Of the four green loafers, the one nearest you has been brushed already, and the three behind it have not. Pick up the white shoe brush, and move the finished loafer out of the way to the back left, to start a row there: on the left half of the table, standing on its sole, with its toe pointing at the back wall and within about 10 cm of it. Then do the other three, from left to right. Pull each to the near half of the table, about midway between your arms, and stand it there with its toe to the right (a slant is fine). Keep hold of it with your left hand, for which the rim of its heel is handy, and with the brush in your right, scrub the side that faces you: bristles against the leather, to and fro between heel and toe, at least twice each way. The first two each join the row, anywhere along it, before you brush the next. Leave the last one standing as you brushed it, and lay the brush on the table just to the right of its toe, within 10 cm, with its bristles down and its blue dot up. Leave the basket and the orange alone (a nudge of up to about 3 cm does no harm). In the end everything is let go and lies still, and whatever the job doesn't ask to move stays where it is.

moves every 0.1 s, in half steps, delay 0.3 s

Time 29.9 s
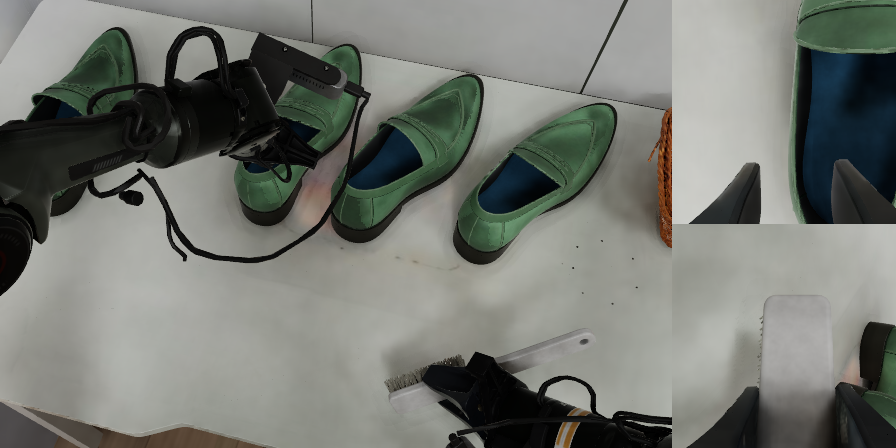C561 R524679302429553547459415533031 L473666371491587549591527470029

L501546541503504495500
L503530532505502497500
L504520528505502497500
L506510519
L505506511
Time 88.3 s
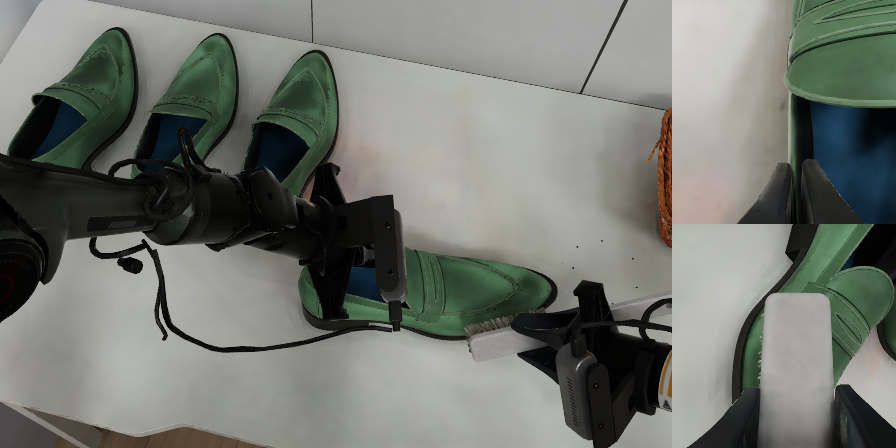C561 R547671315430553547478421557031 L508678340550583523506524403004

R567500567463576535490 L500492502
R568504564463578535490 L500494502
R565512561463578535490 L501494504
R561516558461578536490 L501494504
R556526555461576536490 L501494504
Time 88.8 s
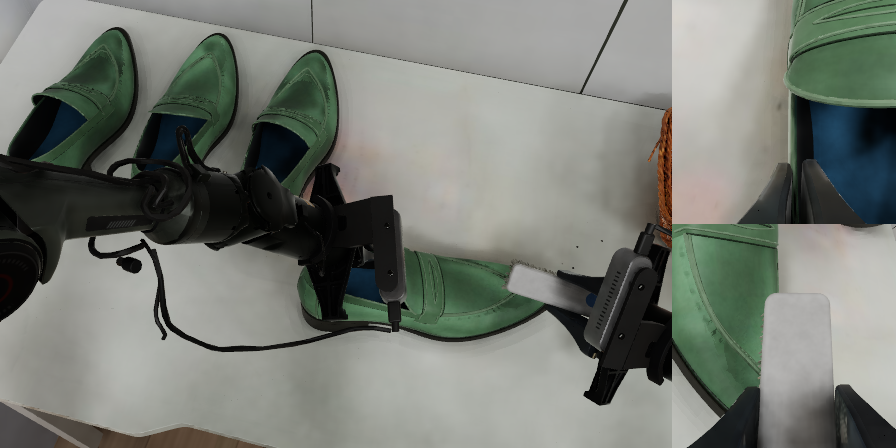C561 R558670326446552566533441574031 L508678340550583522505523403004

R551536552461576536490 L501494506
R546552547461574536490 L501494506
R541562542461572536490 L501494506
R532562534468558530490 L501494506
R522558526474546522490 L501496506
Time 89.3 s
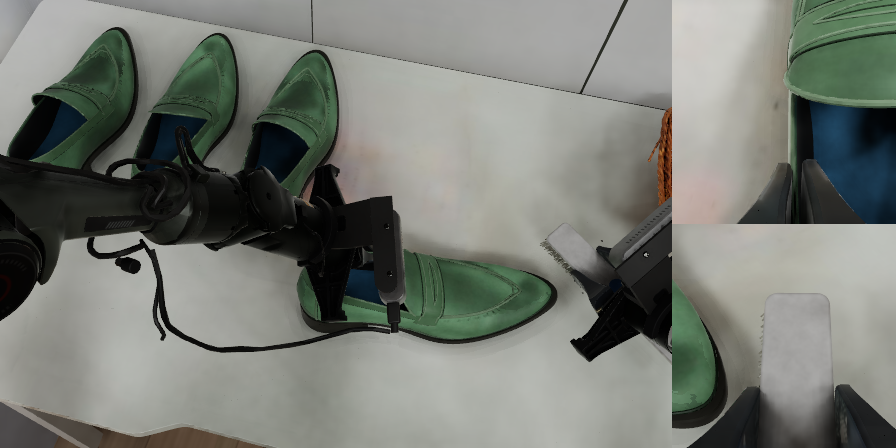C561 R569675336470561573579473555031 L508678339550584522505523403004

R515550519485530514490 L501496506
R508542515490520509490 L501496506
R505532513495510505490 L501496506
R503524512 L501496506
R503512512 L501496506
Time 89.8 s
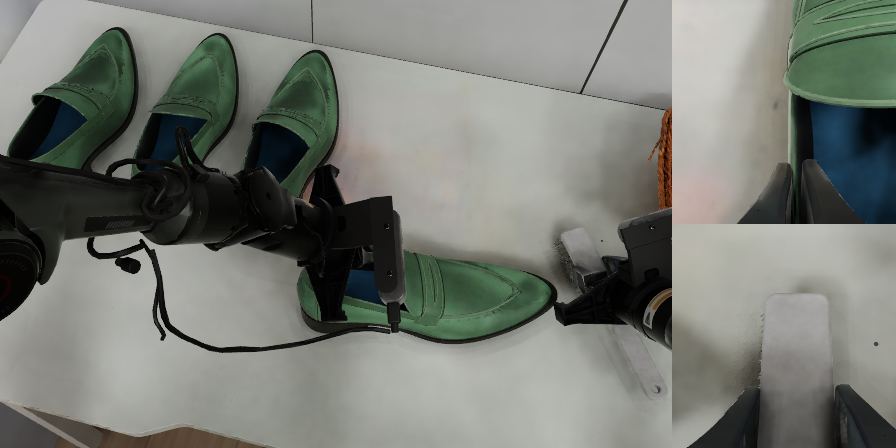C561 R573687340484571568596496527031 L508678339550584522505522403004

R503506514 L501496506
R503504512500502500521 L501496504502500500525
R502504510500502498521 L501496504502500500525
R502504508500502498517 L500496508504498499515
R504504507 L501494512
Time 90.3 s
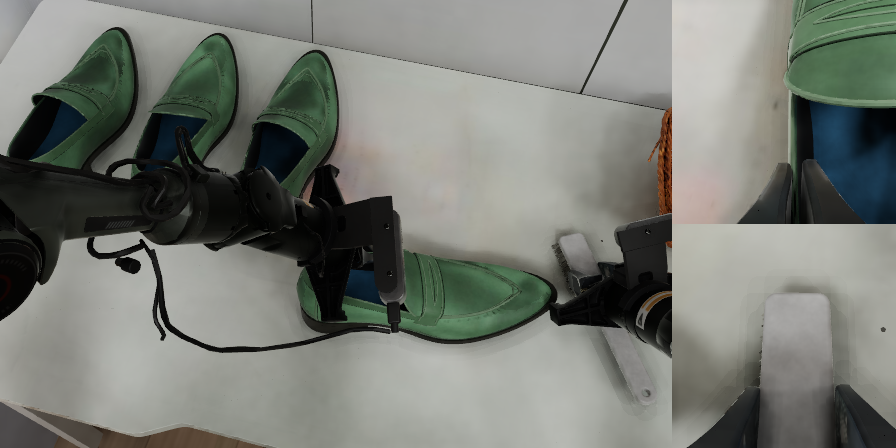C561 R573690340484572567597498525032 L508678339550584521505522403008

R501504506 L501494512
R500504502 L500496510
L500496508
L500496508
L501496506
